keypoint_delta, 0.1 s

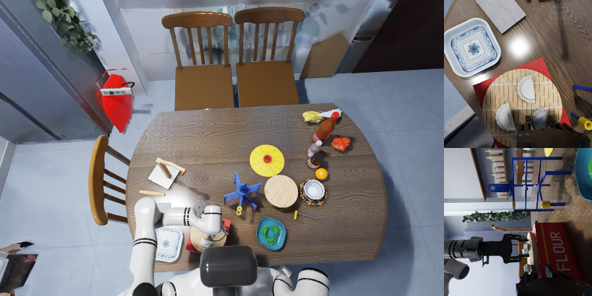R 44 1199 44, -73 0 68, 0 100 -1, 23. L -45 1176 144, 0 100 -1, 60 1 80, 42. Camera 1302, -2 91 41, 100 2 0

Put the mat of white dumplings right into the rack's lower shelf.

R500500500499496500499505500 L500495500503499503497499496
